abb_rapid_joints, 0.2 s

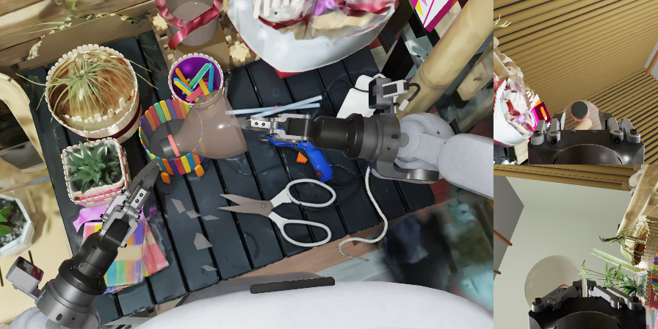R joints -30 48 -54 73 108 -16 -61, 375 24 268, 19 97 12, 22 7 -97, 6. L joints 96 -54 -14 -92 -87 -4 58, 309 141 303, 73 -64 25, -43 -14 89, 52. Camera 90 34 1160, 24 -3 -97, -11 -99 0
T_ROB_R: MoveAbsJ [-29.5,48.4,-54.0,73.1,108.5,-15.9,-60.9], vmax, fine, tool0;
T_ROB_R: g_MoveTo 6.1;
T_ROB_L: MoveAbsJ [95.6,-53.8,-14.2,-91.7,-87.0,-4.1,58.1], vmax, fine, tool0;
T_ROB_L: g_MoveTo 52.4;

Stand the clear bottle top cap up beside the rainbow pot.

T_ROB_R: g_MoveTo 0.0;
T_ROB_L: MoveAbsJ [93.7,-54.8,-13.3,-91.3,-86.9,-3.2,57.6], vmax, fine, tool0;
T_ROB_L: g_MoveTo 45.5;
